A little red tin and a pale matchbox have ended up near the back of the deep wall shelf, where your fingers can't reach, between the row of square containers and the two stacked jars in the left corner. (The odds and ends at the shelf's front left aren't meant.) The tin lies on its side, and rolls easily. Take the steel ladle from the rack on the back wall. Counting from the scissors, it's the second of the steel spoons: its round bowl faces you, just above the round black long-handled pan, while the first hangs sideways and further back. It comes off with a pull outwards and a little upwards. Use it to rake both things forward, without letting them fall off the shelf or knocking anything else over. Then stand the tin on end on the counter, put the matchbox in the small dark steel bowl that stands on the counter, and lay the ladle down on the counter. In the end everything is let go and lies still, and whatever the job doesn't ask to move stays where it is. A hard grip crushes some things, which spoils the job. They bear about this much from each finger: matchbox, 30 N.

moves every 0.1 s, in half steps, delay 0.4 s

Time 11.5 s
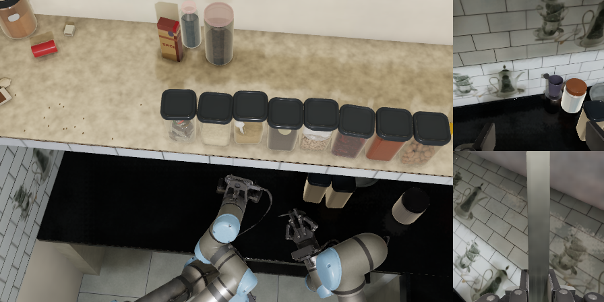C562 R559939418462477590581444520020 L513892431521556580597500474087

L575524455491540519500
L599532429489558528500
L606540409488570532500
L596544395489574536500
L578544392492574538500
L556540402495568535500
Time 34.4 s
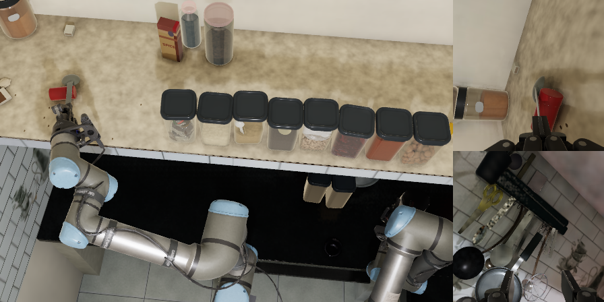C562 R670943431538477590571444456050 L377817455482537591530590469002

L499500467500506500498
L499498467
L500498471500504500498
L501498473500504500498
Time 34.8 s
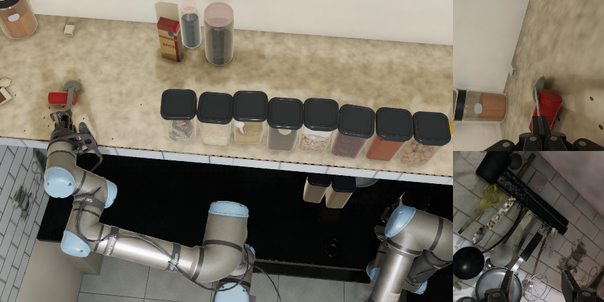C562 R670943431538477590571444456050 L377817448486537592529590468002

L499500475500506500498
L500498484
L498500486
L496502486
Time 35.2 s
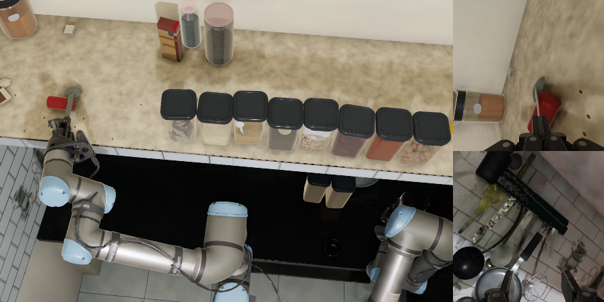C562 R670943431538477590571444456050 L377817444489537592528590467002

L497500482500502500498
L500498484
L498498484
L496502486
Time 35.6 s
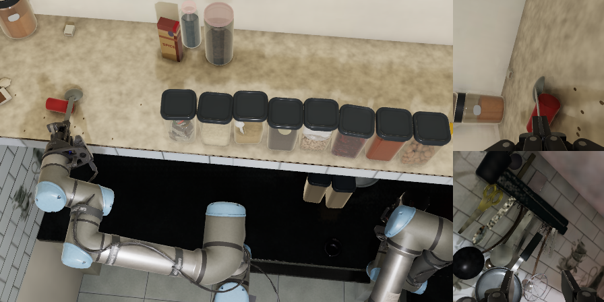C562 R670943431538477590571444456050 L377817440490537592527590467002

L497500488
L499500490500502500498
L499500490
L497500490
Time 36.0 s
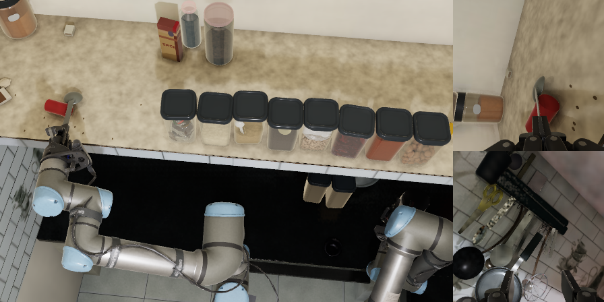C562 R670943431538477590571444456050 L377817438491537592527590466002

L495502491
L496500493
L496502493
L496500495
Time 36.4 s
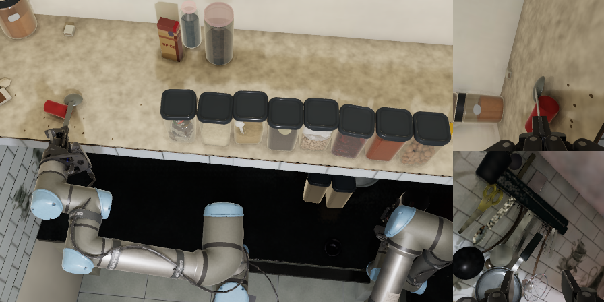C562 R670943431538477590571444456050 L377817436492537593527590466002

L496502495502502499498
L498500494
L496502493
L496502493
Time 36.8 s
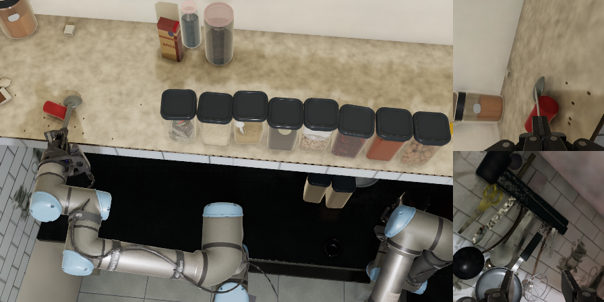C562 R670943431538477590571444456050 L377817435492537593527590466002

L496502495
L496502495
L496500495
L498500494
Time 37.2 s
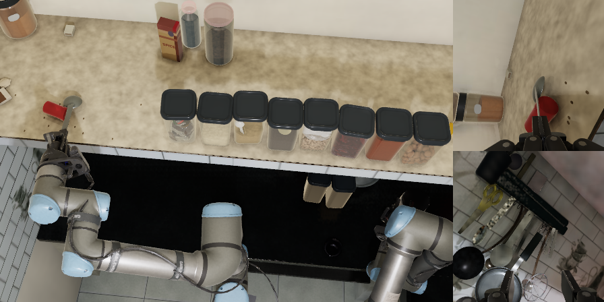C562 R670943431538477590571444456050 L377817434493536593526591467002

L496502495
L497502497
hold
hold
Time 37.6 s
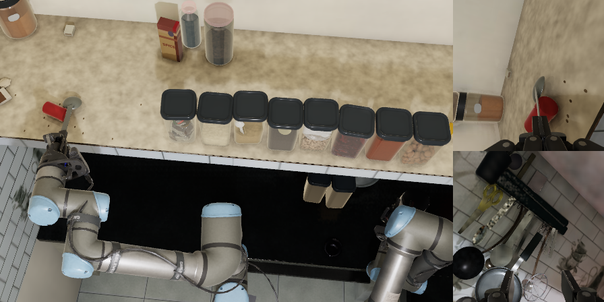C562 R670943431538477590571444456050 L376817433493536593526591467002

hold
L497498505
L495490518498500499498
L492478538497496497498
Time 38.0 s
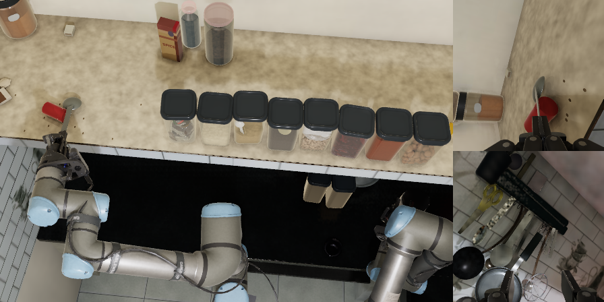C562 R670943431538477590571444456050 L376817432493536593526591467002

L490468555497494497498
L492460569501490496498
L493452574503490495498
L498448575505488495498
L502450568507490494498
